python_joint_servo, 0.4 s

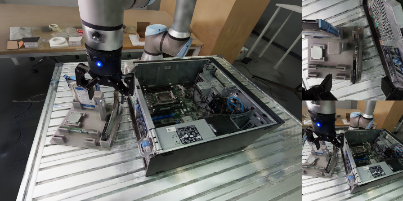R joints 44 -82 104 -115 -94 -24, 454 -301 185, -2 -7 -100, 36 93 -7, 88. Camera 754 -291 493, -64 28 -72, 29 95 11
arm.servo_j([0.773, -1.430, 1.815, -2.000, -1.640, -0.411])
arm.gripper.move(0.088)

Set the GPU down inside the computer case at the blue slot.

arm.servo_j([0.759, -1.281, 1.981, -2.315, -1.640, -0.415])
